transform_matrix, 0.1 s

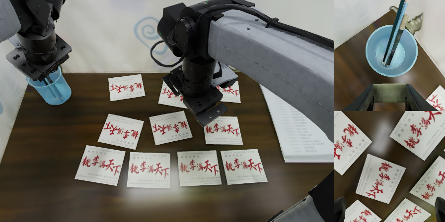R 309 -115 127, 6 -9 -99, -88 -48 -1, 98. L 420 225 161, 32 34 -88, 77 -63 3, 35. Camera 59 -3 554, 49 -10 -87, -11 -99 5
right matrix: 0.477 -0.877 0.058 0.309 -0.873 -0.480 -0.087 -0.115 0.104 -0.009 -0.994 0.127; gripper: 0.098
left matrix: 0.547 0.773 0.321 0.420 0.693 -0.634 0.345 0.225 0.470 0.034 -0.882 0.161; gripper: 0.035

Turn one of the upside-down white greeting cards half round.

right matrix: 0.139 -0.990 0.008 0.313 -0.990 -0.139 -0.003 -0.082 0.004 -0.008 -1.000 0.075
left matrix: 0.504 0.846 0.173 0.455 0.822 -0.531 0.205 0.242 0.266 0.039 -0.963 0.160; gripper: 0.030
